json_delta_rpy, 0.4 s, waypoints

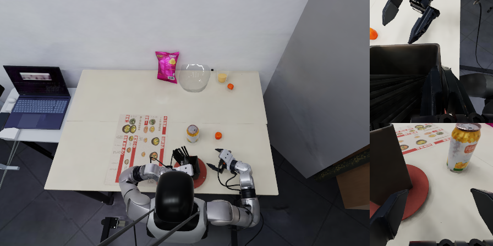R 273 -150 94, 46 79 -41, 86 -51 -1, 83. L 172 -56 129, 15 -79 -59, -99 -16 -4, 3. Camera -81 -38 1116, 47 3 -88, 3 -100 -2

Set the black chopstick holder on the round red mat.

{"left": {"position": {"x": 4.4, "y": -3.3, "z": 2.5}, "rotation": {"roll": -1.7, "pitch": 0.4, "yaw": 1.1}, "grip": 0.00}}
